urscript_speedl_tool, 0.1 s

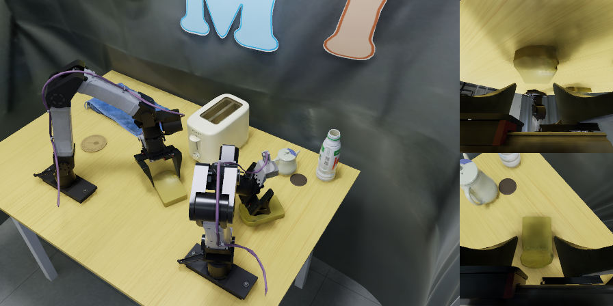R 103 1006 844, 78 58 24, 31 -1 -95, 86. L -216 1010 946, 12 95 -27, 89 2 47, 87. Camera 1065, 0 69 73, 100 0 0

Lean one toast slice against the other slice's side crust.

speedl(in_tool([-0.014, -0.001, 0.010, 0.00, 0.00, 0.00]), a=5) # right
rq_move(0) # right
speedl(in_tool([-0.007, 0.009, 0.020, 0.00, 0.00, 0.00]), a=5) # left
rq_move(0) # left
